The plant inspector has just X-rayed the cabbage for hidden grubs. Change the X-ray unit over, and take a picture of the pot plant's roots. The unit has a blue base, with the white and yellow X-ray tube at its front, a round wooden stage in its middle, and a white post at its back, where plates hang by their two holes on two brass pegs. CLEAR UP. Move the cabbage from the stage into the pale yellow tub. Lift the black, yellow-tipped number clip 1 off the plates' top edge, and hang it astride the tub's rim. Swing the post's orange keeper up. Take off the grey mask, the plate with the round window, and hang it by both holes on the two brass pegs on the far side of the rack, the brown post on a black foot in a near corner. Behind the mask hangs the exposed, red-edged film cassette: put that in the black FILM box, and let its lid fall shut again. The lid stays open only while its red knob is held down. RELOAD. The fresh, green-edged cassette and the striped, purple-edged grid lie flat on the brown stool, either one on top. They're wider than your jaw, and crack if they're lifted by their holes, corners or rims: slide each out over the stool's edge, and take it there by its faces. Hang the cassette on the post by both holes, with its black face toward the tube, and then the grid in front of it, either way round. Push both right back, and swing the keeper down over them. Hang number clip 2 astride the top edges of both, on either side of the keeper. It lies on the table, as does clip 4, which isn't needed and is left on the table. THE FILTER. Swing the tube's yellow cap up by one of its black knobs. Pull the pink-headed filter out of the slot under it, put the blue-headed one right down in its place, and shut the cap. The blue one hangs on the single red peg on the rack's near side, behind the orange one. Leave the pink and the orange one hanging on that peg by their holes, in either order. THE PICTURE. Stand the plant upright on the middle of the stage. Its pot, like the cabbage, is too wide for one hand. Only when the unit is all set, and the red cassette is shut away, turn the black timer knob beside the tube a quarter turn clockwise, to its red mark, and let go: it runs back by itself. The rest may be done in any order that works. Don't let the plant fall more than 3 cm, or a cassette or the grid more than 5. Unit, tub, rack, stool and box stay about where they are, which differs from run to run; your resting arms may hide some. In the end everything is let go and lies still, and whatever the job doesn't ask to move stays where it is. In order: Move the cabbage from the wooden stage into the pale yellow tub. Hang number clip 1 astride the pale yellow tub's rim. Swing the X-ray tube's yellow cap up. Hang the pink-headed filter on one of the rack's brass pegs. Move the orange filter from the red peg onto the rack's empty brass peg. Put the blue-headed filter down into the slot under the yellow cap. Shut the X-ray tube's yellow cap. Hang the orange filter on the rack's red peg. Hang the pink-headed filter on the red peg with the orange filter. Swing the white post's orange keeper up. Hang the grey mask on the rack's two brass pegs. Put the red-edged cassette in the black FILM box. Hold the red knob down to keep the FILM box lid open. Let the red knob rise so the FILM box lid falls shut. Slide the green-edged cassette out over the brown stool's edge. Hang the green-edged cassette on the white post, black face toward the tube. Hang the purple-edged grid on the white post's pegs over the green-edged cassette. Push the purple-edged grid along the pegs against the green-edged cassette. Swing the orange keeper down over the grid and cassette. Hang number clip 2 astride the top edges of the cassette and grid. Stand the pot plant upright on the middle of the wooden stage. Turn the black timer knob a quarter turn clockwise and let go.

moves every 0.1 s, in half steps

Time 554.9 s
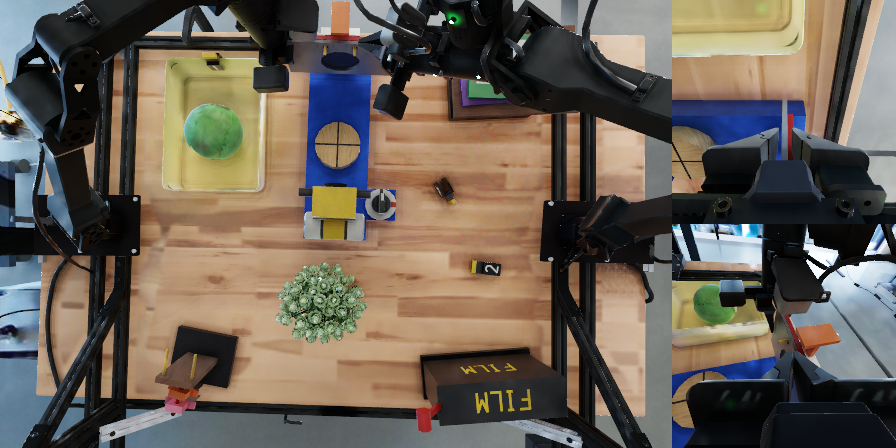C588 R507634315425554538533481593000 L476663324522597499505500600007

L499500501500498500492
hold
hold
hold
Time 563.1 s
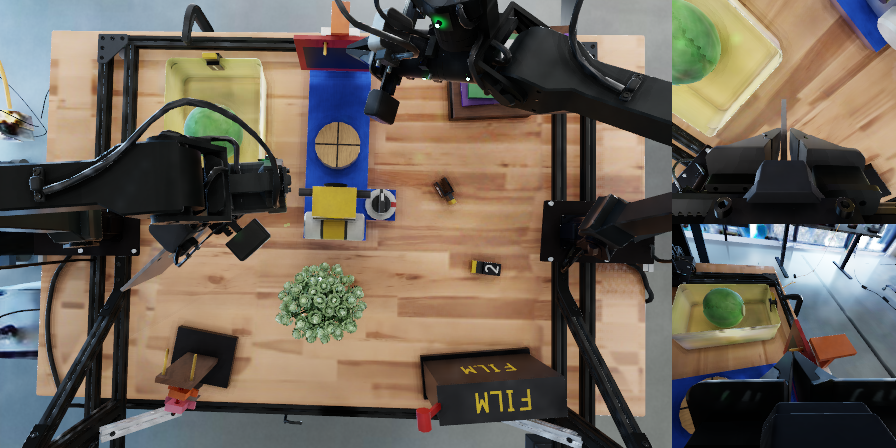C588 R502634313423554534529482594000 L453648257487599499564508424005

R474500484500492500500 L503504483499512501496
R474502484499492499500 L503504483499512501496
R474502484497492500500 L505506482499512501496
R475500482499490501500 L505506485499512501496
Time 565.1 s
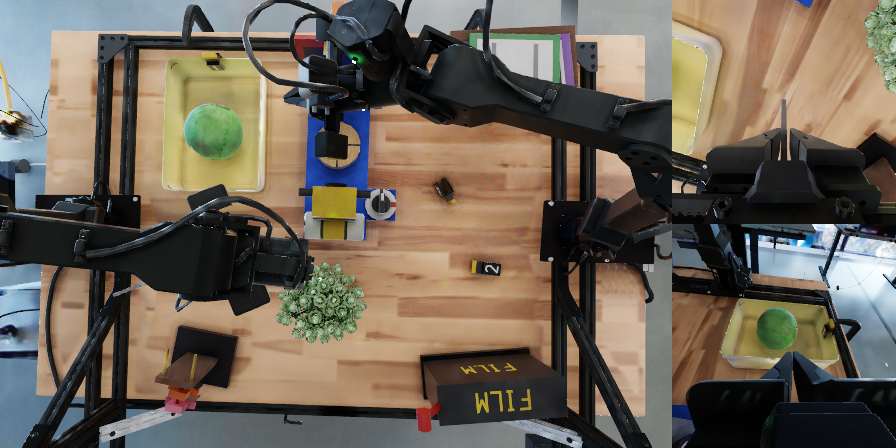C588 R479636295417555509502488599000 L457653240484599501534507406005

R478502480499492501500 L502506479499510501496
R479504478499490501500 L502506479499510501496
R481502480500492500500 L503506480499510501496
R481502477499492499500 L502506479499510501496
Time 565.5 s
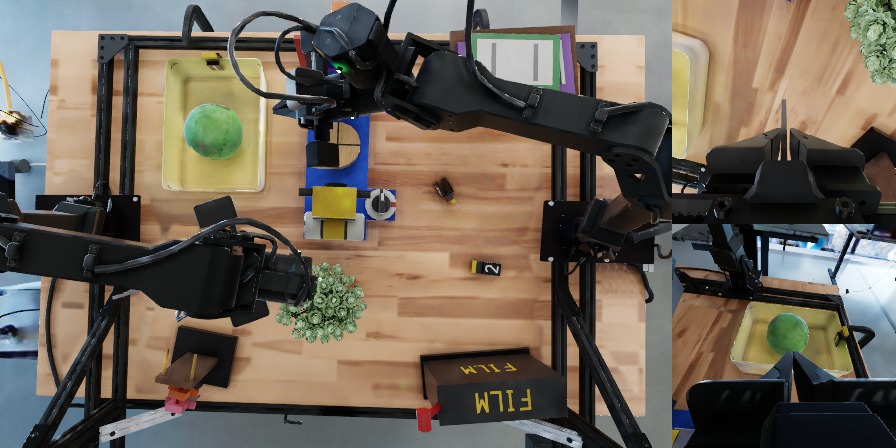C588 R475637291416555503497489599000 L457654236483598501528506404005

R481502477497492500500 L502506479499512501496
R479502478499492501500 L502508476499512501496
R481504477499492501500 L502508476499512501496
R481504477497492500500 L502506476499510501496
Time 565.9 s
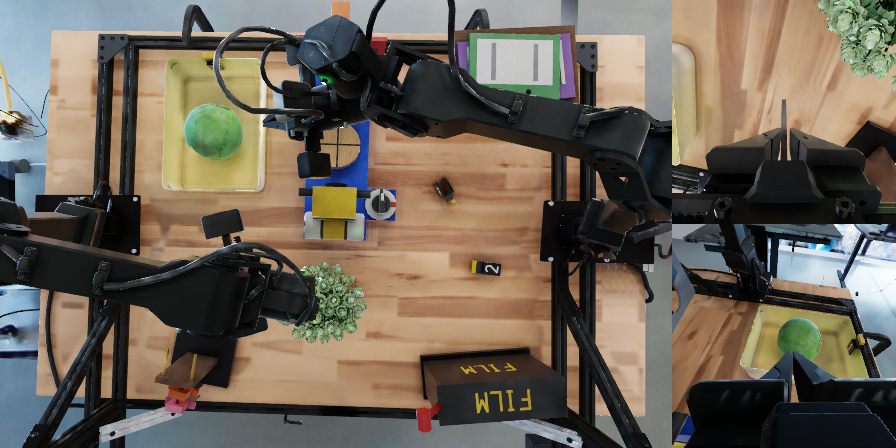C588 R471637287416555498491490599000 L458655232482598502521506402005

R482504475497492500500 L502508476499510501496
R481506477500492500500 L502508476499510501496
R482504478500492500500 L501508477499510501496
R484504477497492500500 L501506477499510501496
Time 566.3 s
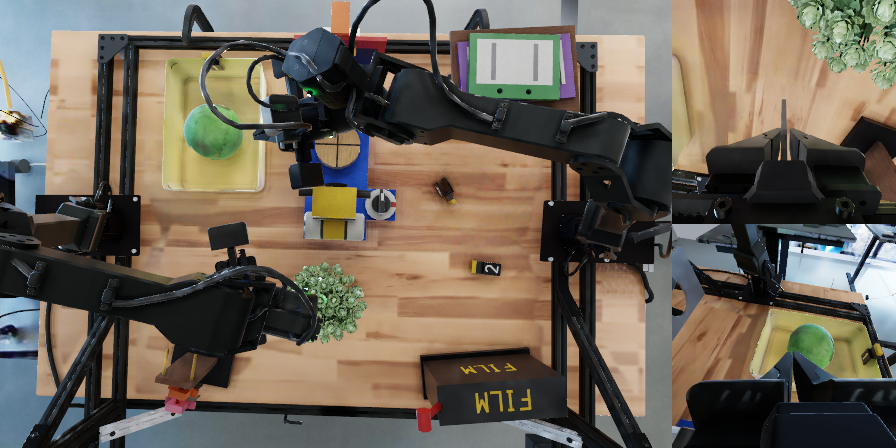C588 R467638282416555493486491599000 L458657227481598502515505401005

R485504476497492500500 L499508473499510501496
R484506474497492500500 L501508472499510501496
R484506474500492500500 L499510470499512501496
R484504474500492500500 L499510473499512501496
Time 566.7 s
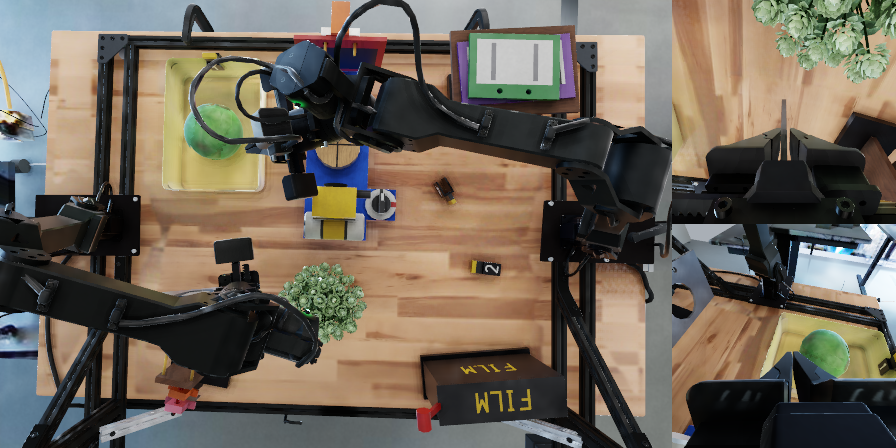C588 R464639277417554488481492598000 L458659222481598503508504400005

R484506474497492500500 L501510472499510501496
R484504474497492500500 L501510472499510501496
R485506476497494500500 L501508475499510501496
R486504477499494501500 L499508476499508501496
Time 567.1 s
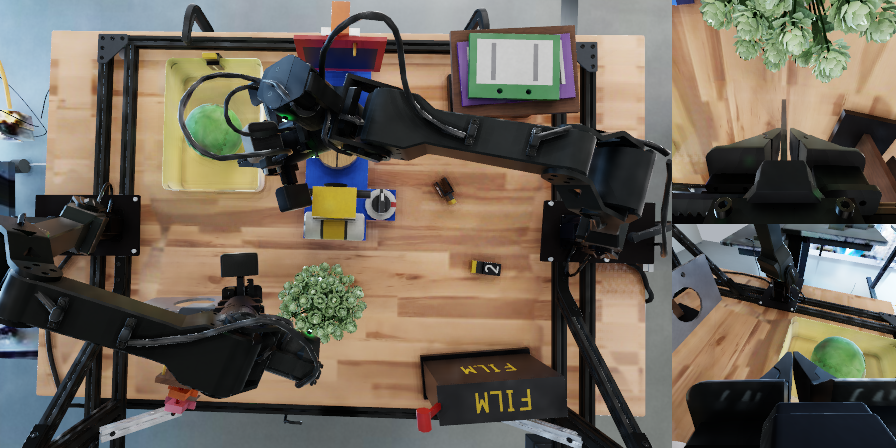C588 R461640272418554483476493597000 L458661216480598503501503400005

R487506474500492500500 L496508476500508503496
R487506474499492499500 L498508474500508503496
R485504473497492500500 L496508476499508501496
R488506473497492500500 L498510474499508501496
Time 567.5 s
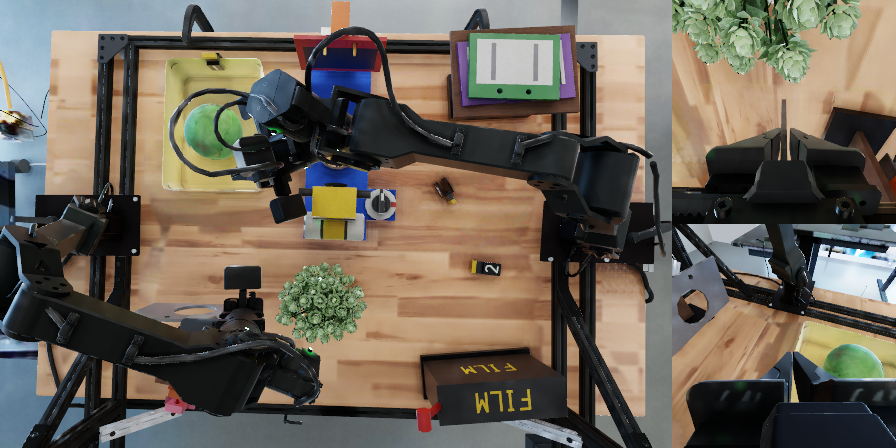C588 R458642267419554478471495595000 L458662212479598504496503400005

R487506474497492500500 L498510474499508501496
R487506471499492501500 L496510476499508501496
R487506474500492500500 L498508477499508501496
R489506474499492499500 L498506486
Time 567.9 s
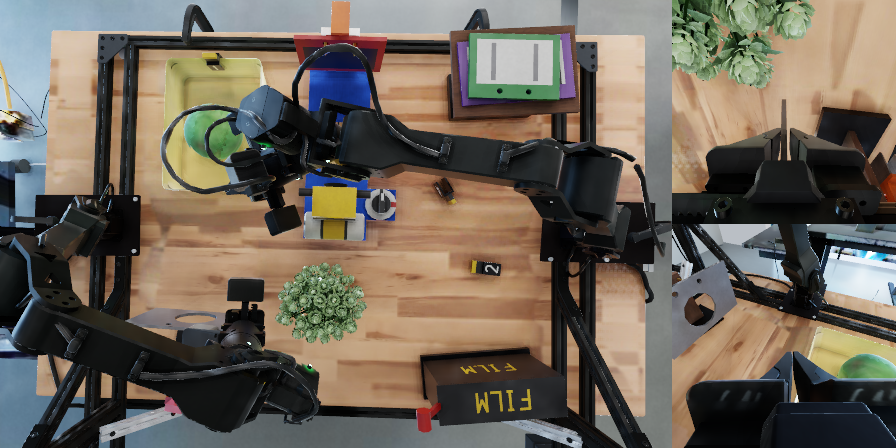C588 R456643262420554473466496594000 L457664207479598504491502400005

R489504474497492500500 L499504490
R489506471497492500500 L499504493500502500496
R489510471497492500500 L499504493500504500496
R489506471499494501500 L499502493
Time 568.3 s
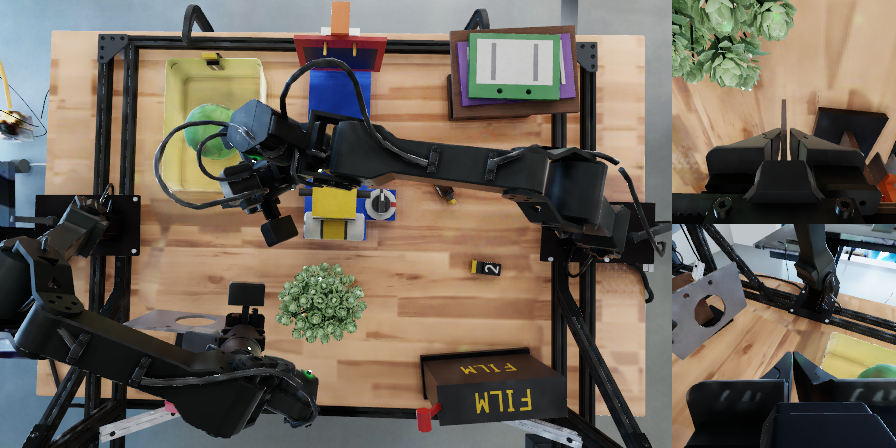C588 R454644257422553468461497592000 L457665205479598504490502401005

R489506471500492500500 L497502491
R488506470499492499500 L499502493
R489506474499492499500 L500504494499502501496
R492506474499494501500 L499504493
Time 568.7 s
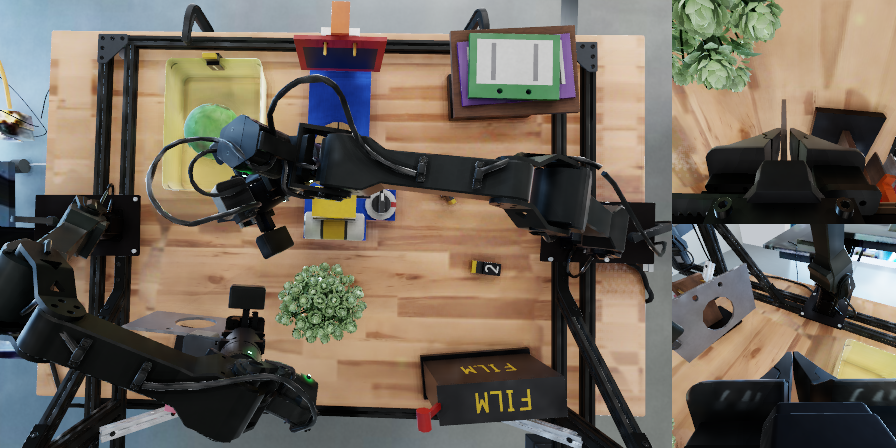C588 R452645251424553464456498590000 L457665204478598504489502401005

R492506472499492501500 L497504491499504501496
R494510470497492500500 L497504491
R494506473497494500500 L499504493
R494508476499494499500 L499502493500502500496
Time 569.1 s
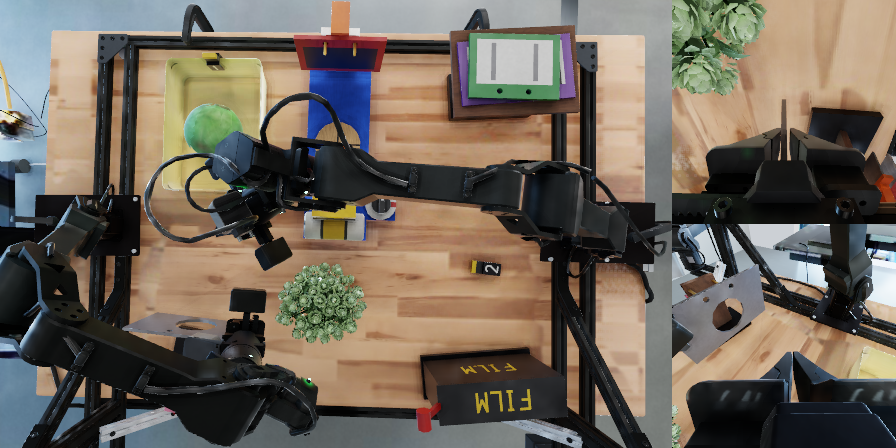C588 R450647246425552459452499588000 L457666203478597504487501401005

R494506476500494500500 L499502493
R495506480500494500500 L499502493500504500496
R495504483499494501500 L497502494
R496502487 L499502496
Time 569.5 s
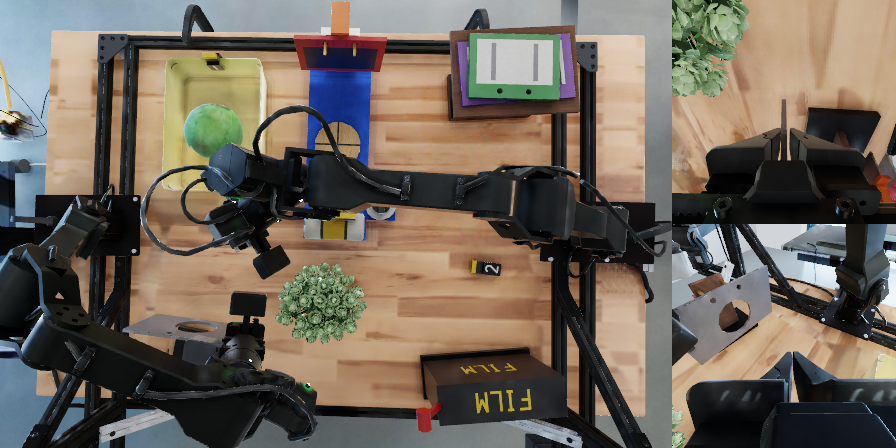C588 R449648242427552456449500586000 L456666202478597504486501401005

R499502487 L499504496
R497504489499498499500 L499502493
R498506486 L497504491500502503496
R497502489500496500500 L499502493
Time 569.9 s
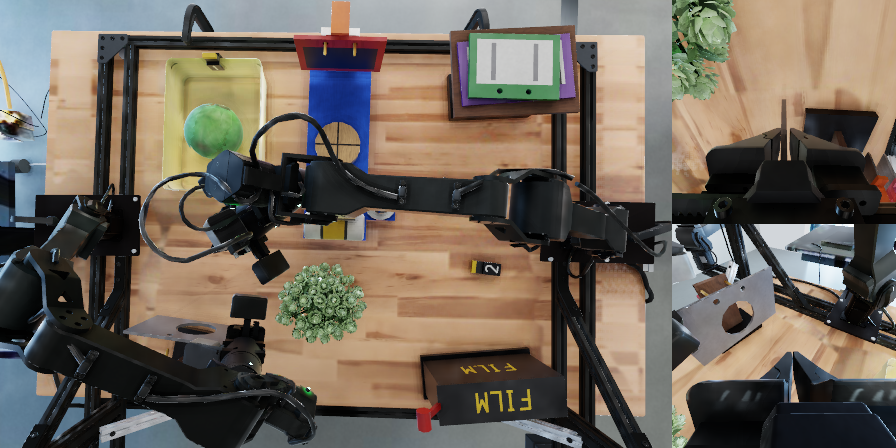C588 R449648240428552455447500585000 L456667200478597505485501401005

R497504489 L497502494
R497502491 L499502496500502500496
R499504490499498499500 L497502494
R499502493 L499504496
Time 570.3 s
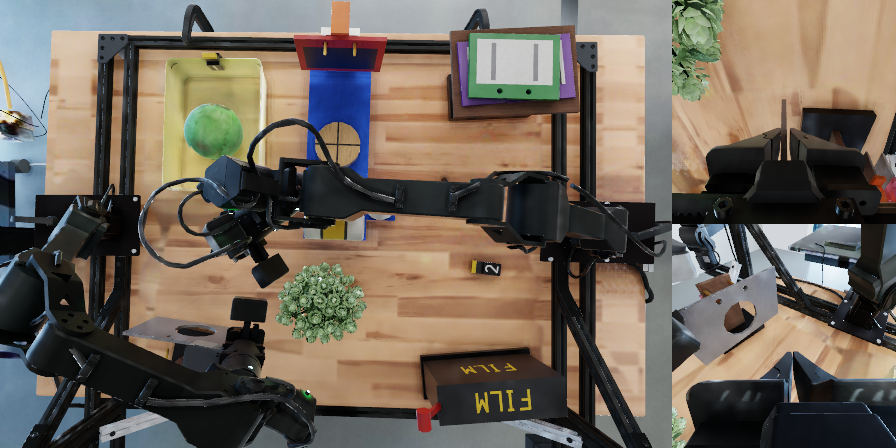C588 R449649238428552454446500584000 L456667199477597505484501401005

R497502491500496500500 L499502496500502500496
R499502493
R500502494 L499502496
R500504494 L497504494499502501496
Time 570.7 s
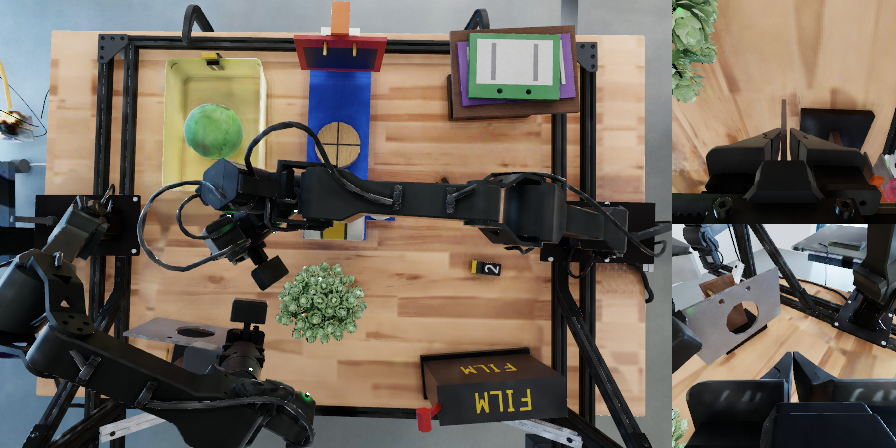C588 R448649237429552452445501583000 L456667199478597505483501401005

R500506492499498499500 L496504493
R499502493 L499504493500504500496
R497500491 L499504493
R497502491500498500500 L497504491
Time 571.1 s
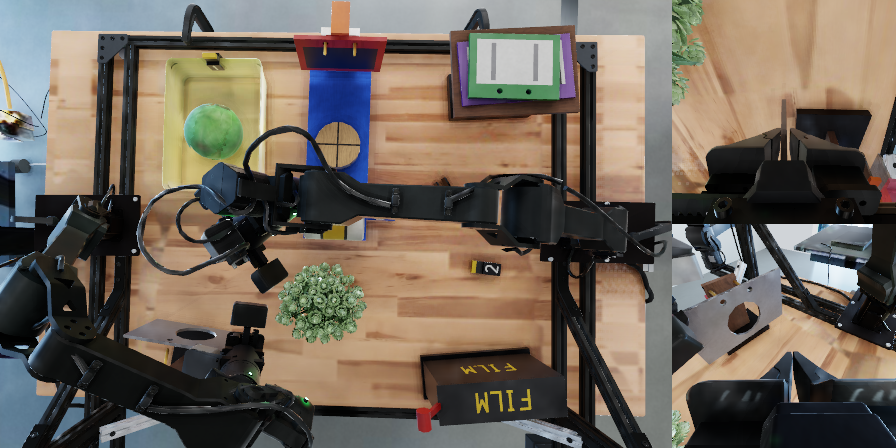C588 R448650235430552451444501583000 L456668197478597505482501402005

R499504493 L497504494500502503496
R500504494 L497504494
L499500496
hold
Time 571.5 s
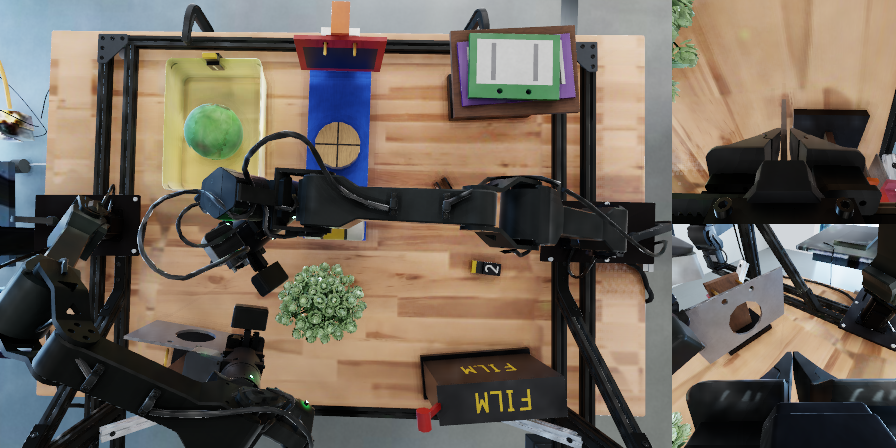C588 R448650234430552451443501582000 L455668196477597505481501402005

hold
hold
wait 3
L497502500500502497496
L494504497
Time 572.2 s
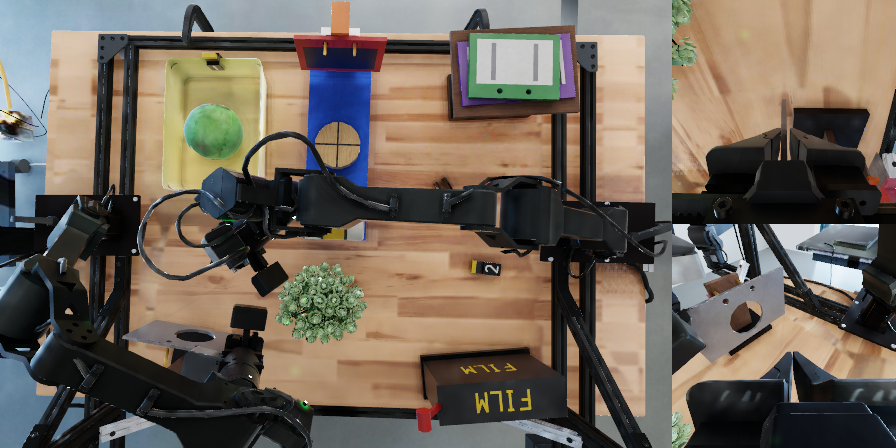C588 R448650234430552451443501582000 L455669196477597505481501402005

L495506491
L495504486499502499496
L495502483
L496502482
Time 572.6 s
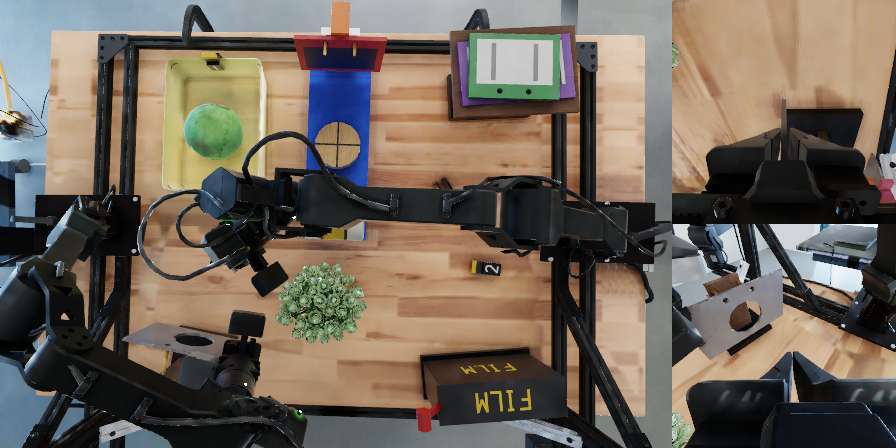C588 R448650234430552451443501582000 L454669193479598505479500402005

L498502483
L496500484
L498500486
L498502486
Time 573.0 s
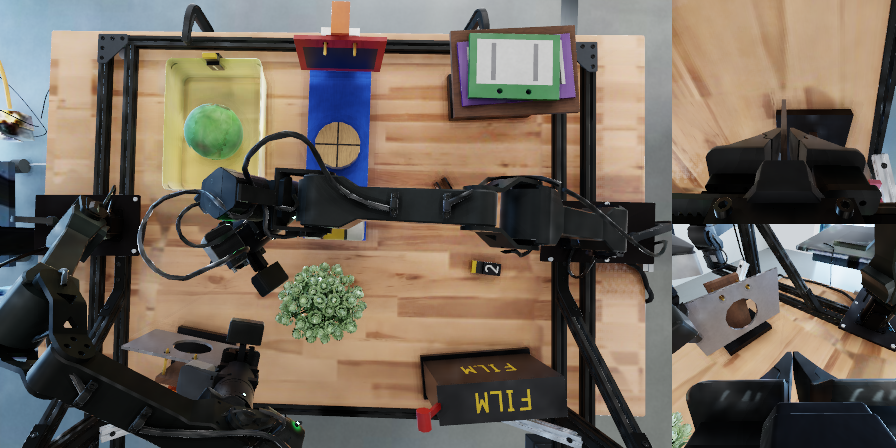C588 R448650234430552451443501582000 L453669190479598505479500402005

L497502489
L497500489
L499500490
L499502490
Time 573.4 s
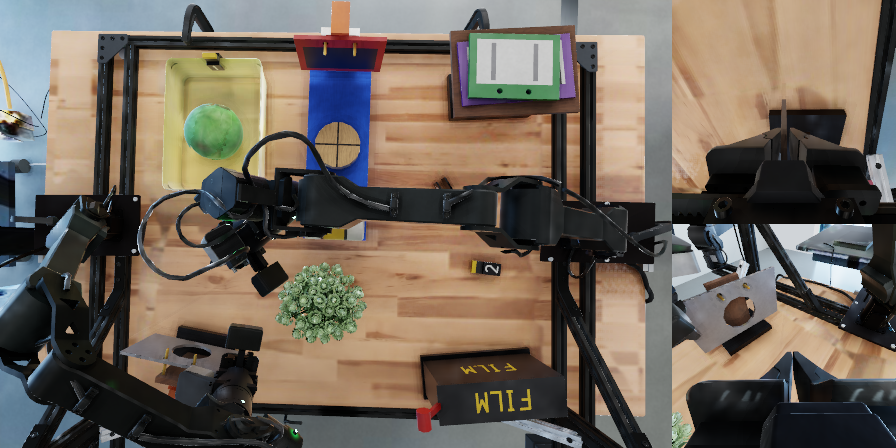C588 R448650234430552451443501582000 L453670188479598505479500402005

L499502490
L497500491
L499500493
L499500496
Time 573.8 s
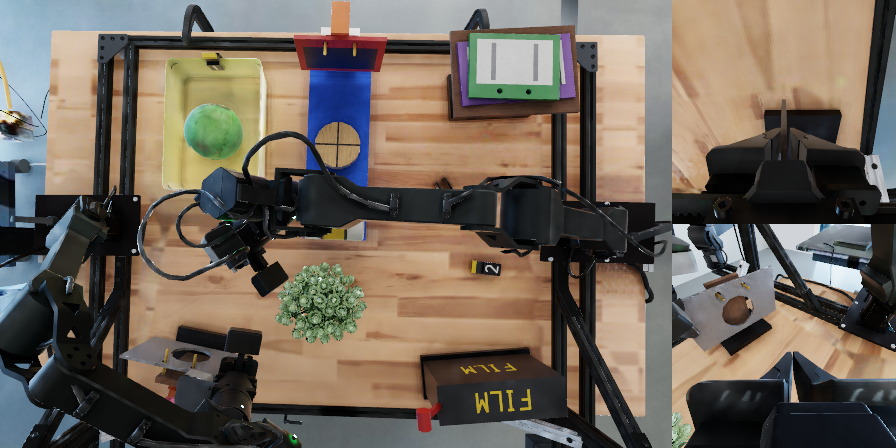C588 R448650234430552451443501582000 L453670186479598505479500402005

L499502496
L499502493
L497500491
L499500490
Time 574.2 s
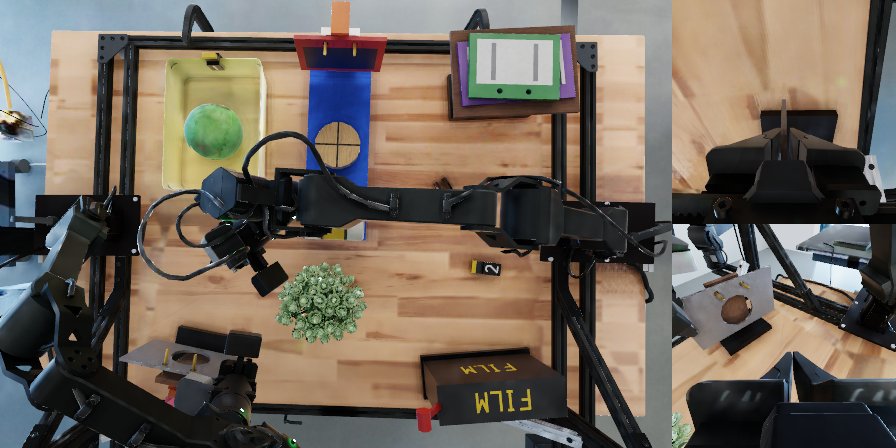C588 R448650234430552451443501582000 L453670185479598505479500402005

L500500492
L497502491
L499500493
L499502496
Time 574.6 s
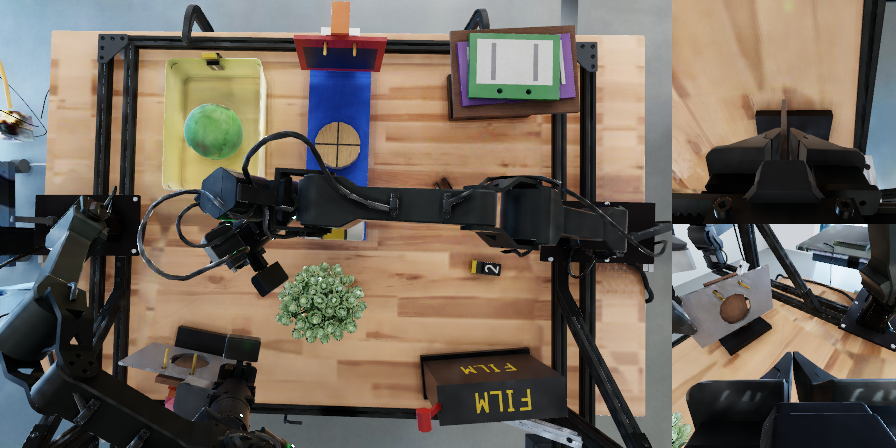C588 R448650234430552451443501582000 L452670184479598505479500402005

hold
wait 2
R507498510500502497514 L500500500500498500518
R514496520500504494506 L500500500500498500518
R516496526500506494500 L500500500500500500515
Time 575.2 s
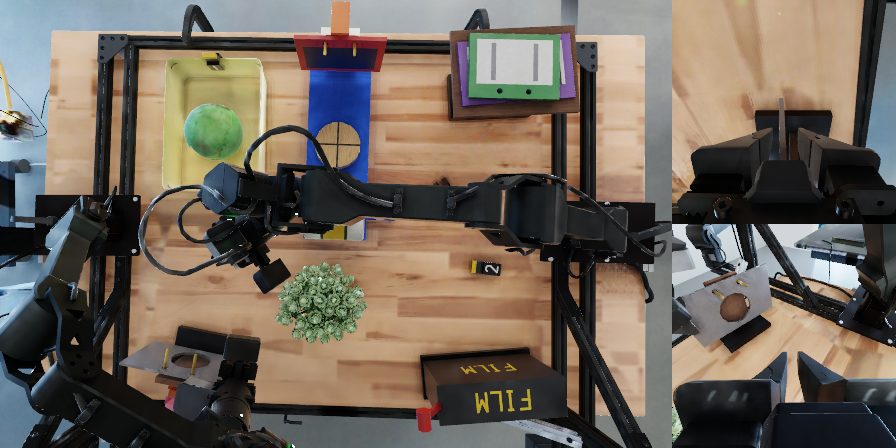C588 R450650236430553452445502583006 L452670184479598505480501402021

R515498524502508496500
R516498523503508494500 L504500499
R516496523503506494500 L507498499
R516496526502506496500 L510498499
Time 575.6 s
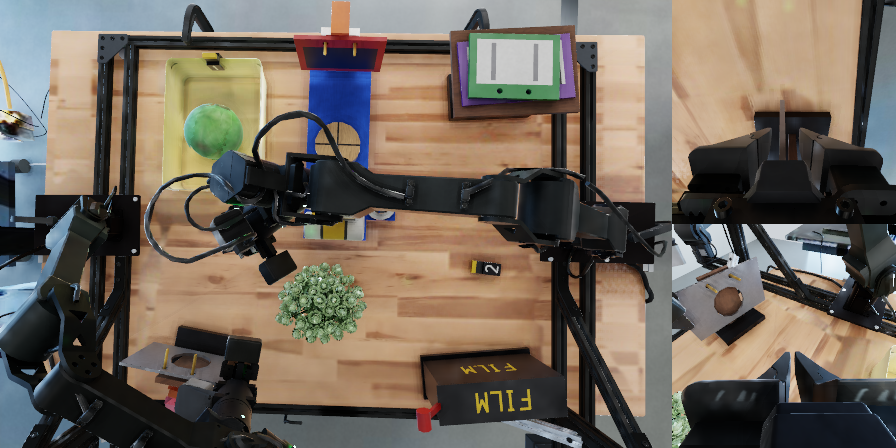C588 R453649241430557456449503586003 L453670183479598505480500402022

R518498527502506496505 L510498499
R518498525502506493505 L511498497
R519498526502508493500 L510498496
R518498525502508496500 L510498499
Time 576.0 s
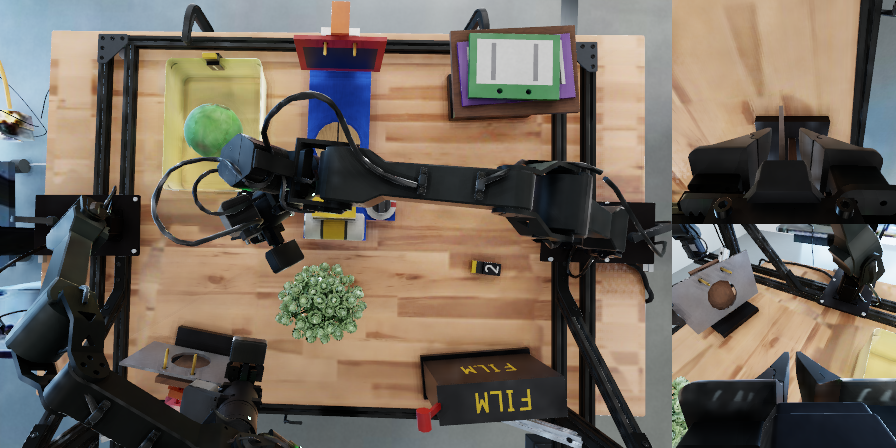C588 R457648246430560460453504588005 L455669183479598505480500402022

R514500520502506496500 L508498500
R512498516 L507498499
R514498517502504496500 L504498499
R512498516 L503500500
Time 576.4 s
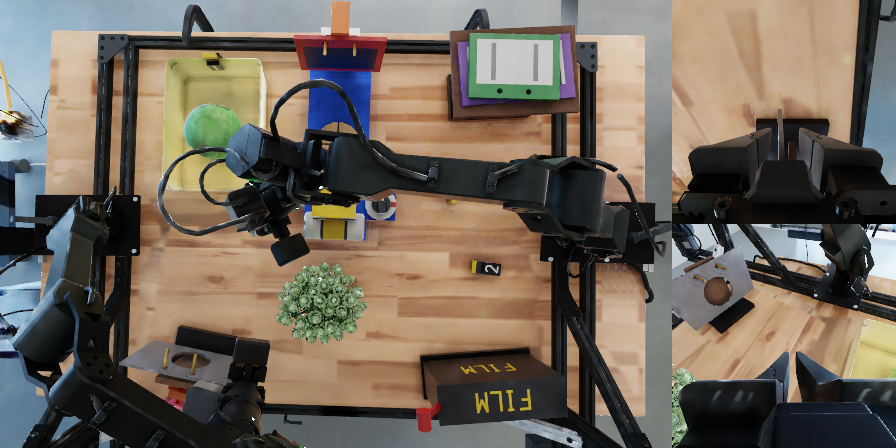C588 R459648249431562463456504590005 L456669183479598505480500402022

R511498514501504499500 L504500499
R511500512500504497500 L506498500
R510498513 L504498502
R508498512501502499500 L503500500
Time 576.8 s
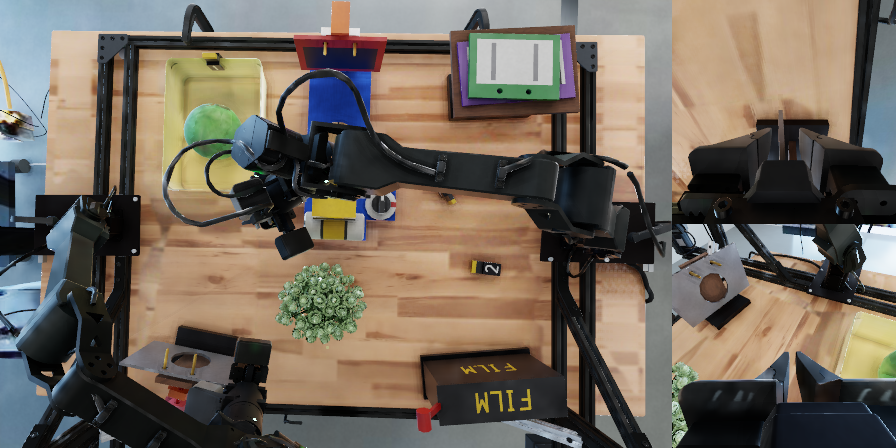C588 R461647252431563465458504591005 L457669183479598505480500402022

R508500509501502499500
R508502509502502496500 L503500500
R507500507
R506498506
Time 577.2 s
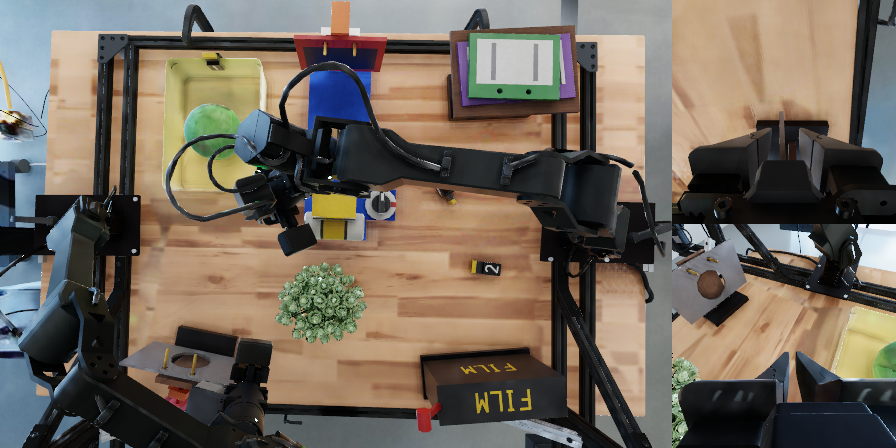C588 R463647253431564466459504591005 L457669183479598505480500402022

R504500507500502500500 L503500500
R505500509501504499500 L504500499
R506502506
R506500506 L501498501
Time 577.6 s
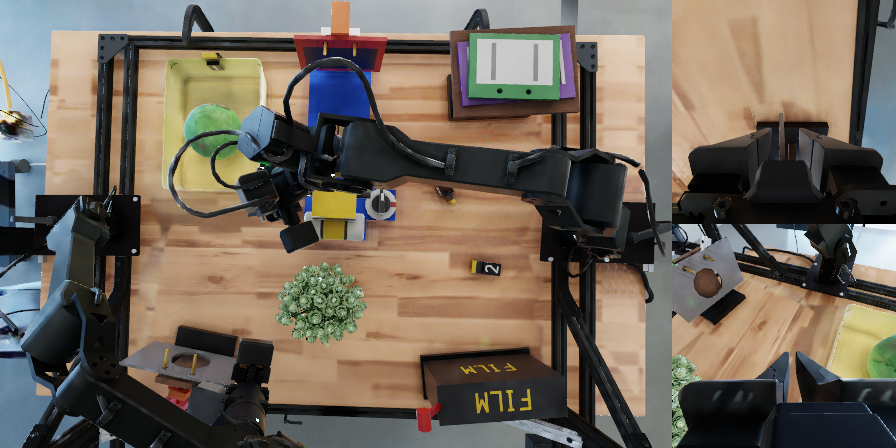C588 R463647255431565468460504592005 L458669183479598505480500402022

R506500506
R506500506500502497500 L503500500
R504498507
R504498507
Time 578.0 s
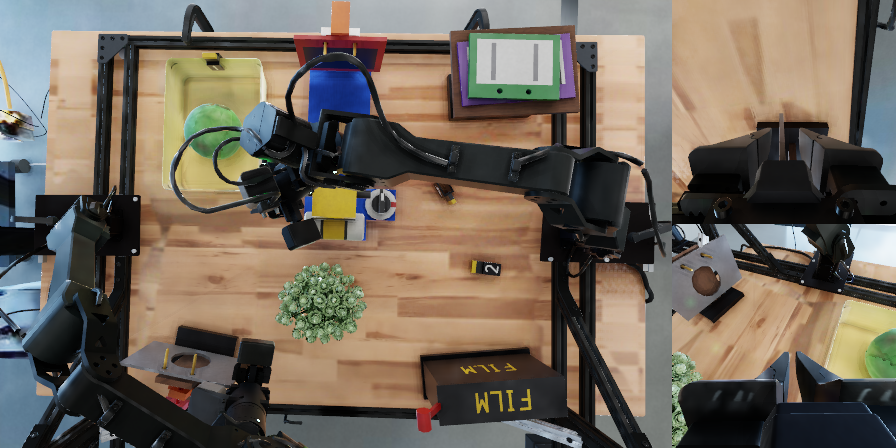C588 R464647256432566469461504592005 L458669183479598505480500402022

R504498507 L503498500
R503498506
hold
hold
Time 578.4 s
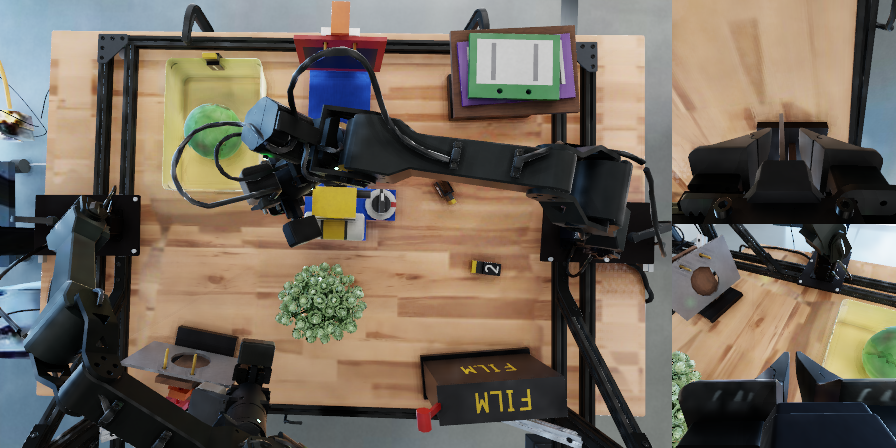C588 R465647257432566469462504592005 L458669182479598505480500402022

hold
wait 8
R519498523502506496505
R540494548504512490505
R548496562505516487500
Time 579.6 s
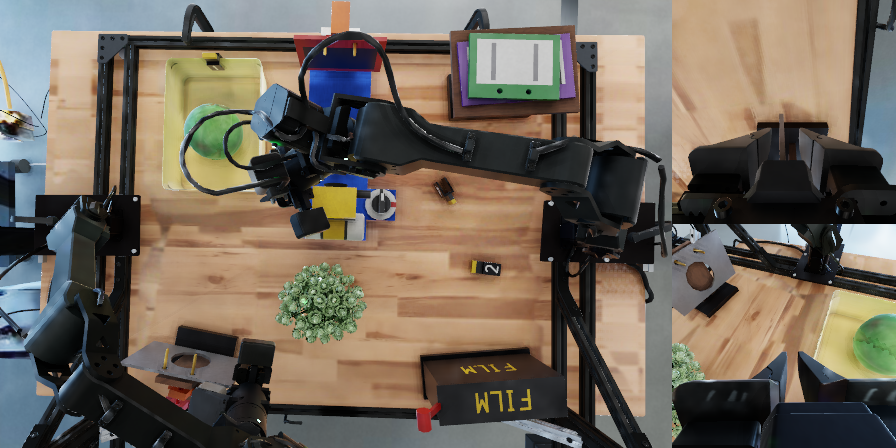C588 R470646263433569473466504594008 L458669182479598505480500402022

R530498540503510492500
R530498535502508493500
R538494546503510492500
R547492561503512489500
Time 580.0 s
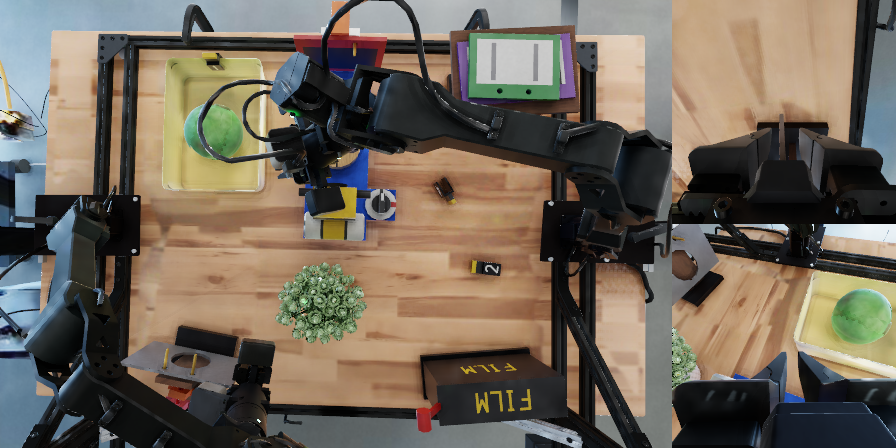C588 R477644272436573479474504596009 L458669183479598505480500402022

R532496539502508493500
R532496536502508493506
R538494546503510492506
R548492559504512490500
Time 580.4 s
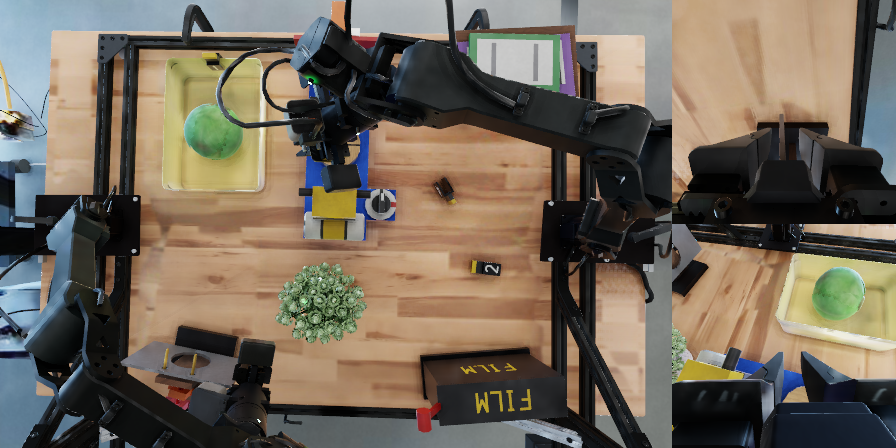C588 R484643281439577484480504598014 L458669183479598505480500402022

R532494539503508494500
R529496536502508493500
R538496546502510490500
R548490562503512489500
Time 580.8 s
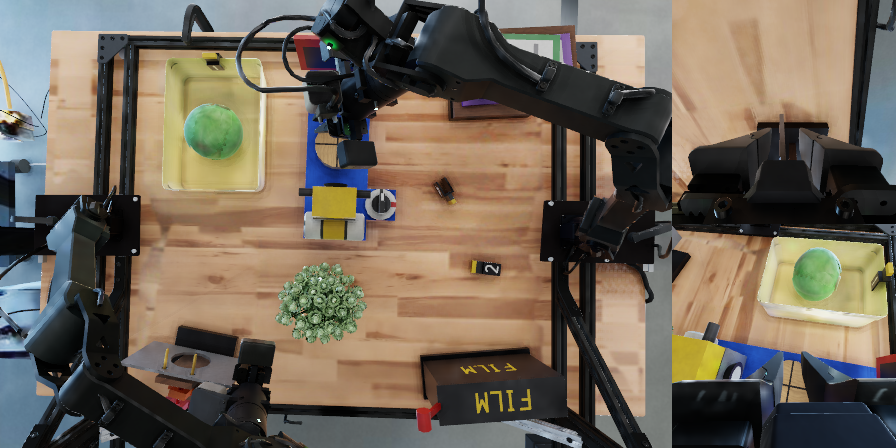C588 R492642290443581489486504599014 L458669183479598505480500402022

R532492539503506494500
R530492538502506496506
R536494546502508493506
R545492559502510490500
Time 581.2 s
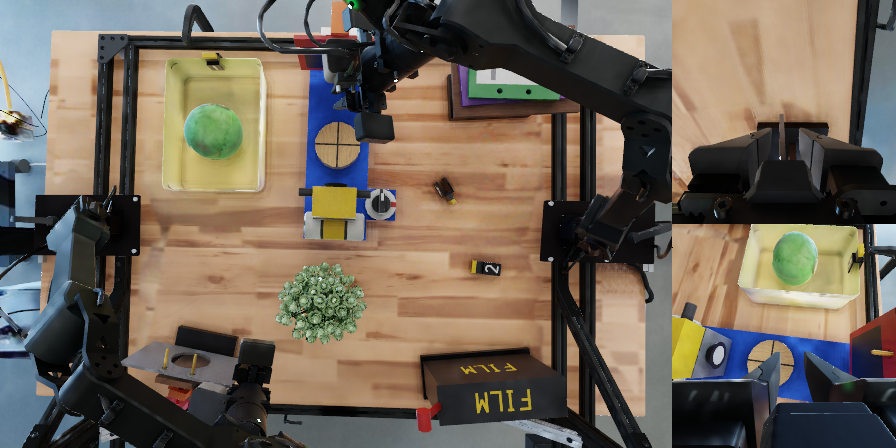C588 R499640299446584493492503600019 L458669183479598505480500402022

R530494538503506494500
R530496538502506493500
R537496548502508493500
R547492561503510492500
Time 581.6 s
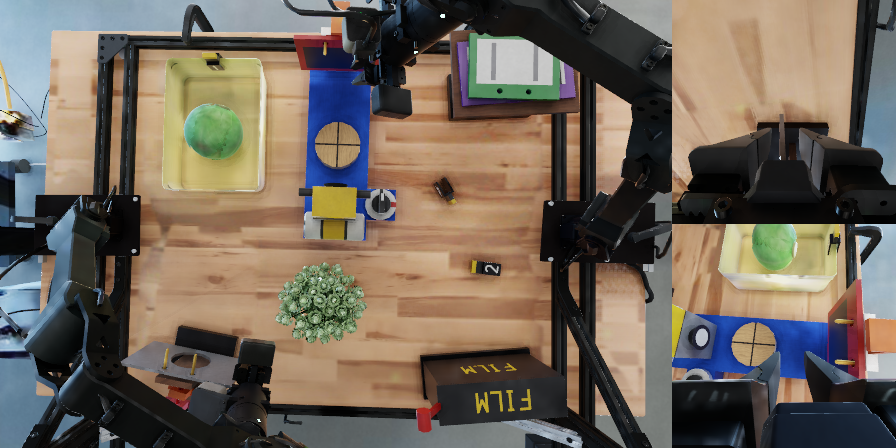C588 R506639308450587497497502600019 L458669183479598505480500402022

R530496540502506493500
R526496533500506494500
R527498537500506494500
R530496540502506496500
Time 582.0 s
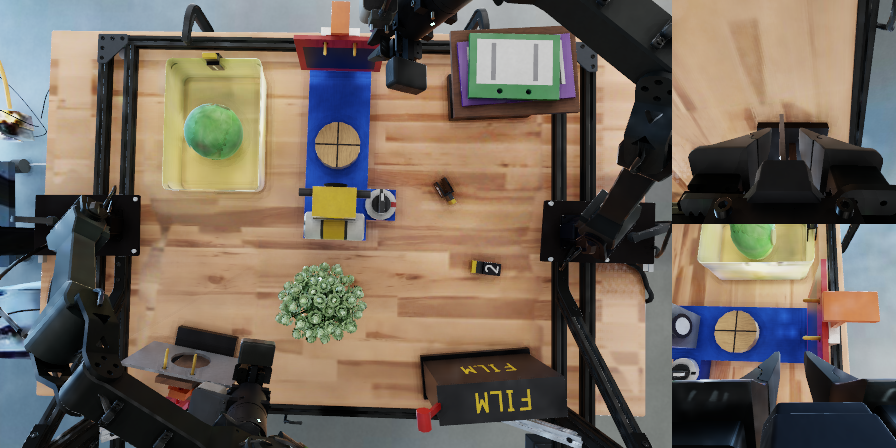C588 R512638316453588500501501600019 L458669183479598505480500402022

R523498530502504496500
R516498523
R514500520500502497500
R512502519
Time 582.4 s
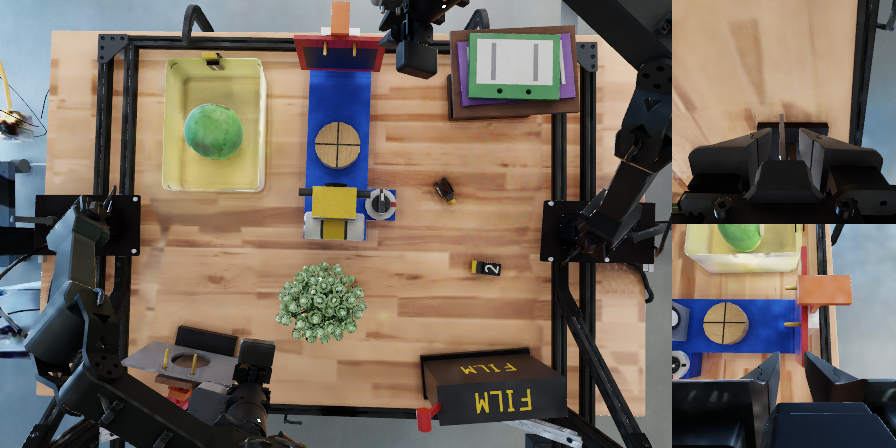C588 R516637320455589501503501600019 L458669183479598505480500402022

R510500513501502499500
R507500510
R507500507500502497500
R505498509
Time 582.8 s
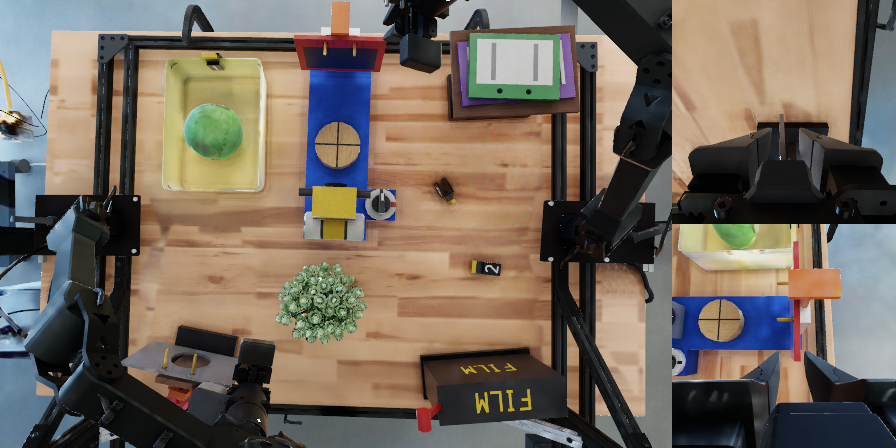C588 R517637322456590501504500600019 L458669183479598505480500402022

R507500507
R507500510
R504500507501502499500
hold
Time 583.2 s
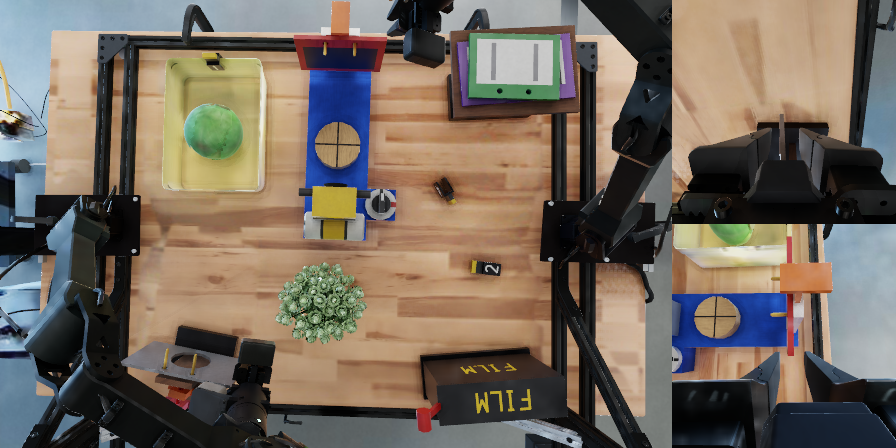C588 R519637324457590502505500600019 L458669183479598505480500402022

hold
hold
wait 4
R493520501
R483538502
